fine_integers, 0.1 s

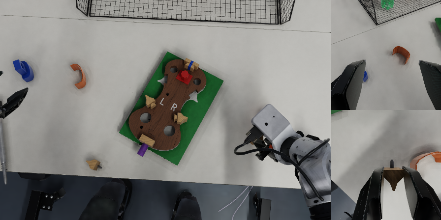R 298 -204 80, 27 40 -88, 82 -57 0, 21. L 281 305 171, 81 -30 -50, -35 -94 0, 59. Camera 144 -33 823, 22 5 -97, 21 -98 0
29803,-20409,8028,-25141,-13088,-6460,2142,28116,30515,17125,25426,-4581,14588,5928

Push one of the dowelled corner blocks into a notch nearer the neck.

31498,-16446,8874,-25426,-12667,-6659,947,28116,30529,17106,25439,-4581,14591,5964
